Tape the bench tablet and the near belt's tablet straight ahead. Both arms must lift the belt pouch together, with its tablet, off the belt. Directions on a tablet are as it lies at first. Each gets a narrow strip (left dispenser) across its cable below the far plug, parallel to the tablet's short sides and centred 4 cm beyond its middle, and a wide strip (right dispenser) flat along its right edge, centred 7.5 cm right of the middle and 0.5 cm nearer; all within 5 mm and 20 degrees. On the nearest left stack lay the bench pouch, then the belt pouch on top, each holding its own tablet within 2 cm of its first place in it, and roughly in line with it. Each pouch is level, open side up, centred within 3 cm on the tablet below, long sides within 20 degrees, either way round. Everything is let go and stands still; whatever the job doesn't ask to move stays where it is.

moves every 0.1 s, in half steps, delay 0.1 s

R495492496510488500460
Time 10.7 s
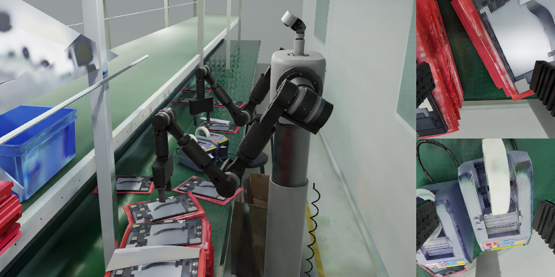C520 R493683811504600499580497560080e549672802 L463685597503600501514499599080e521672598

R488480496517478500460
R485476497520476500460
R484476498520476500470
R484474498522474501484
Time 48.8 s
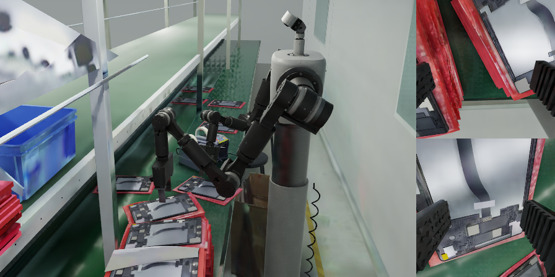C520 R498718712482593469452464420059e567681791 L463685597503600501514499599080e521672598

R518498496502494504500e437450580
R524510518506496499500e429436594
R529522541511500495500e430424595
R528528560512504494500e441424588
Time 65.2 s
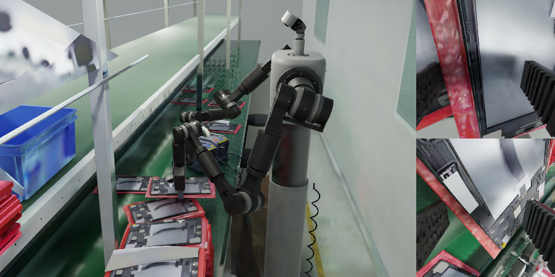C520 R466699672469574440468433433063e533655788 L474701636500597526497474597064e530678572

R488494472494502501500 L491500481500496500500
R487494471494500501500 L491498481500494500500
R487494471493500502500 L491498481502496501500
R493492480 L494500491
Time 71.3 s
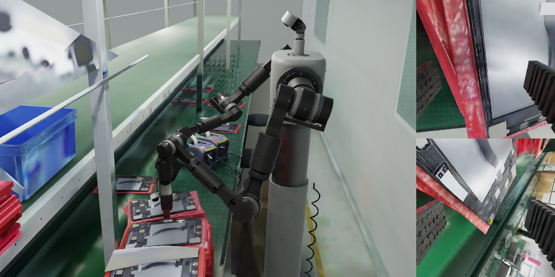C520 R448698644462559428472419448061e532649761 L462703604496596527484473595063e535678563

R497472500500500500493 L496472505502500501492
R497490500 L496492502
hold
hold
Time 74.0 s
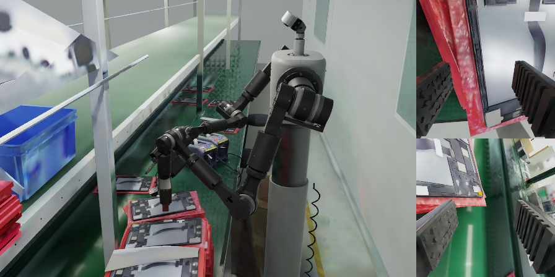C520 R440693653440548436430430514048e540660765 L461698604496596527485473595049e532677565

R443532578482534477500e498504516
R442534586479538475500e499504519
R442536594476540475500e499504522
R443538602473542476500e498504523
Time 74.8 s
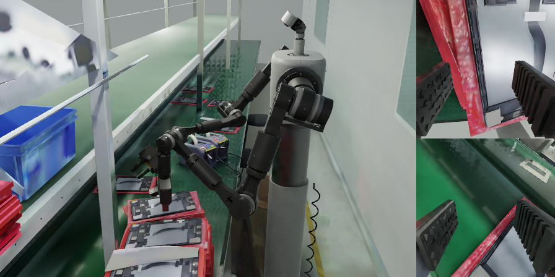C520 R415707692426553458439475576048e539662773 L461698604496596527485473595049e532677565

R461538610473544480500e499502522
R465534608473542483500e499502522
R470532602473538486500e499502522
R475530596475536487500e499502519
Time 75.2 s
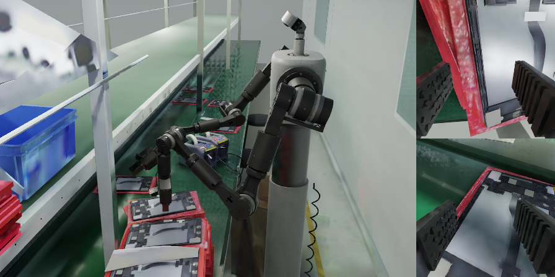C520 R407714715423556470465502594048e539662777 L461698604496596527485473595049e532677565

R481528587478534489500e500502517
R483522577480530493500e500502517
R487520565483524493500e499502514
R491516553486520495500e500500510
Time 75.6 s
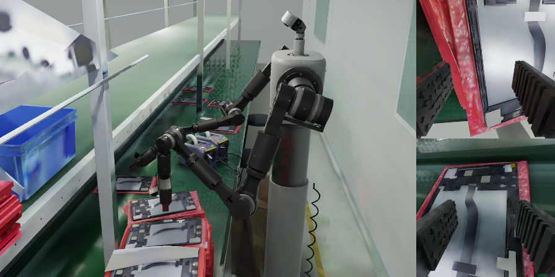C520 R403720733421558480490520597048e539662781 L461698604496596527485473595049e532677565

R494510538490516497500e501502508
R499508522495508496500e501500506
R499502509e499500502
hold
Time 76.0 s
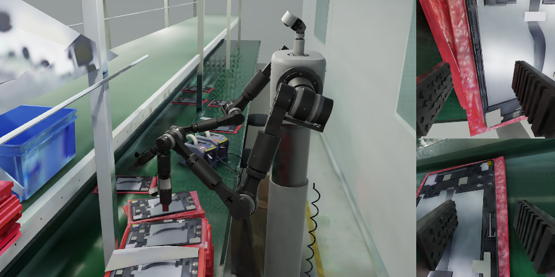C520 R402722739421559484500526596048e539663782 L461698604496596527485473595049e532677565

hold
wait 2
L483502523500500503500e492498511
L441504578502504514500e473494540
L403502640503508527500e455488571
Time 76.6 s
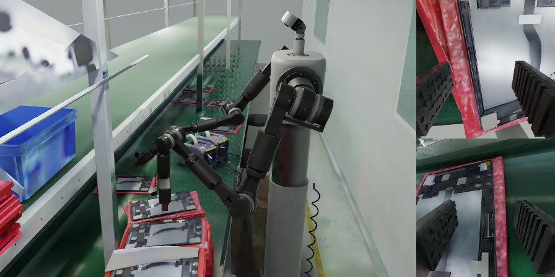C520 R401722740421559484500526596048e539662782 L458699608493596528485472595049e531677568

L391492676502512531500e448480588
L405480671502514531500e450476585
L442478621501510523500e469482559
L481488550501504508500e487492525
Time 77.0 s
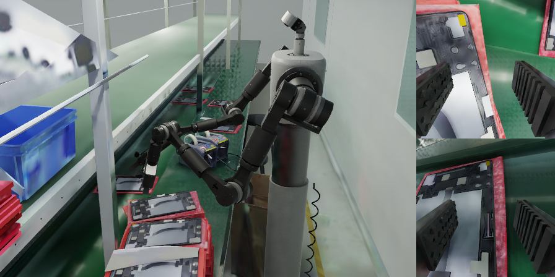C520 R401722740421559484500526596048e539662782 L437697640474592530499469595049e522674582

L497496510
hold
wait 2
L496502505e499498502
L485508521499500504500e494496505
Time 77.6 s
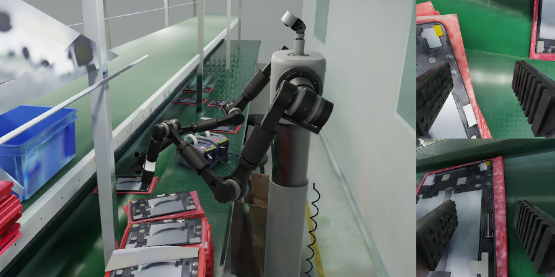C520 R401722740421559484500526596048e539662782 L436696644472591531501468595049e520672585

L469516539500498507500e487490508
L457522555499496509500e479484515
L448526568498496513500e474480518
L444530580500498517500e472478522
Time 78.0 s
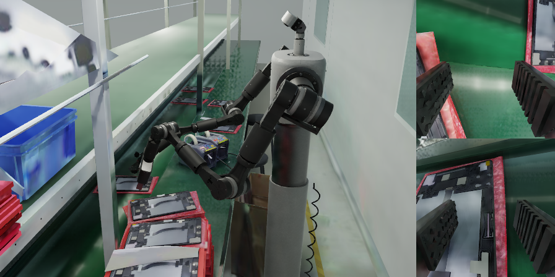C520 R401722740421559484500526596048e539662782 L428700653466589530500468595049e517670587

L441536588499500519500e470474525
L441536588497502520500e467470528
L443534588498504523500e467468528
L449534587498508526500e469466529
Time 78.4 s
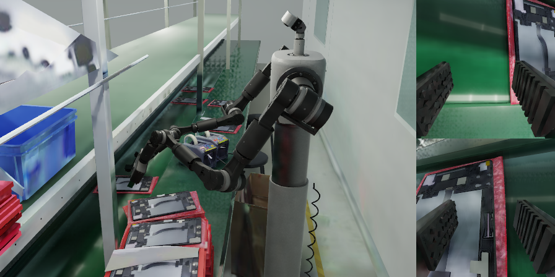C520 R401722740421559484500526596048e539662782 L414707672452582530505468595049e511664592

L454530580498510526500e470466528
L461528570498512523500e472466529
L465524561497514520500e474466528
L472520552499516519500e480470525
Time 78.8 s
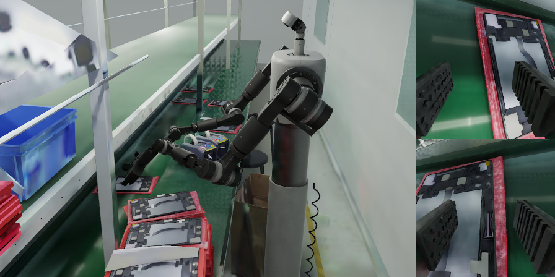C520 R401722740421559484500526596048e539662782 L405713689440572534518470594049e505658598

L479516542498516516500e483474520
L484514528498512513500e485478517
L489508519497510510500e489484512
L495506511498506506500e494490508
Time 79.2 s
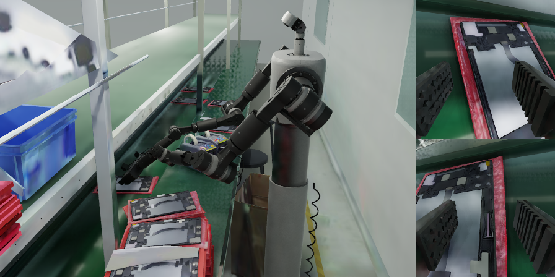C520 R401722740421559484500526596048e539662782 L400716698436565541531473591049e501653602

L498502503e496496505
hold
hold
hold
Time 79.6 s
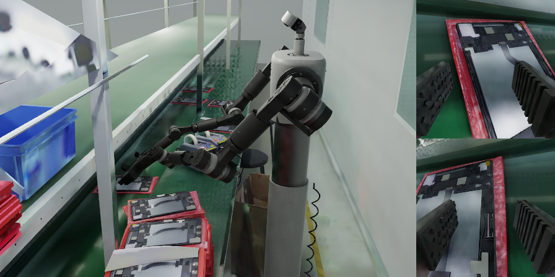C520 R401722740421559484500526596048e539662782 L400717699435564542533474591049e501652603

hold
R501506498 L498510499
R501510498 L497516500502500501500
R501510498 L499520502503500502500e527530517
R501510496 L502520501e535536520
R501508496 L506522502503498500500
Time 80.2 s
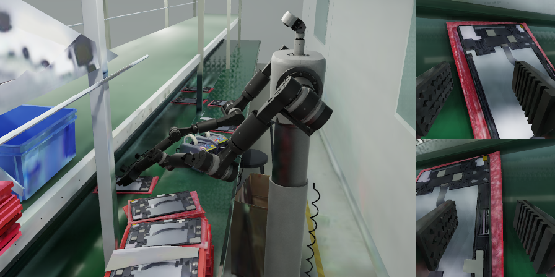C520 R402725740421559484500526597048e539662782 L398719699434562542534475590049e503654605

R500508497 L503518502
R500506497 L502516501502498501500
R501506498 L502512501e516514512
R501504498 L502514501502500501500
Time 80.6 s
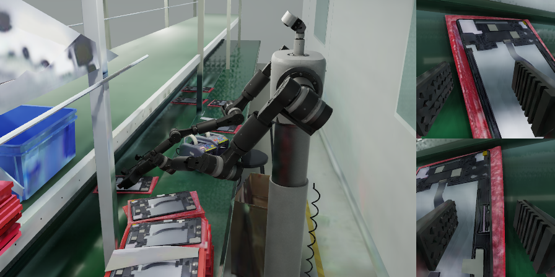C520 R402726740421559484500526597048e538662781 L399722699433561542534474591049e507657608

R501504498 L502512501
R500504497 L501512498
R500504497 L500508500
R500504497 L502508501502500501500
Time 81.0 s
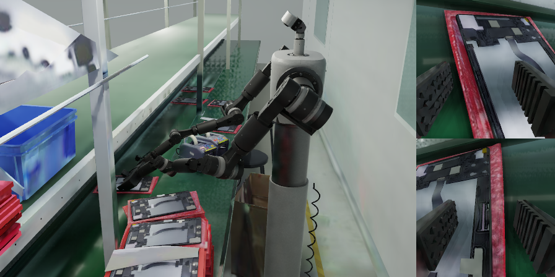C520 R402727740421559484500526597048e538662781 L399724699433560543534474590049e508659609

L502506501
R500502500 L501508498
L500506500
R501502498 L500506500
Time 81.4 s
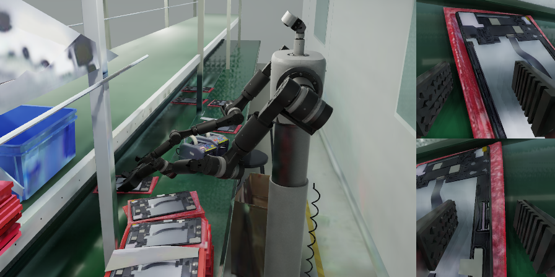C520 R402728740421559484500526597048e538662781 L399725699432559543534473590049e509659610

R500502497 L500506500502500501500
R500504500 L500506500
L500508500
R500502497 L500504500
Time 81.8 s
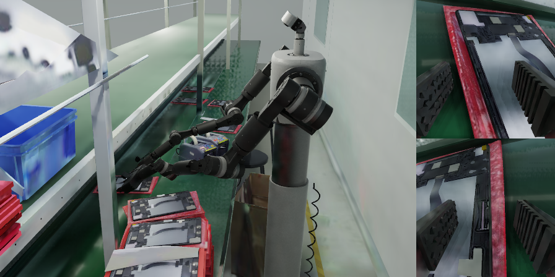C520 R402729740421559484500526596048e538661781 L399727699432559544534473590049e510660611

L500504500502498501500
R501502498 L500506500
L503508502e496496499
R500502500 L502506501e494496495
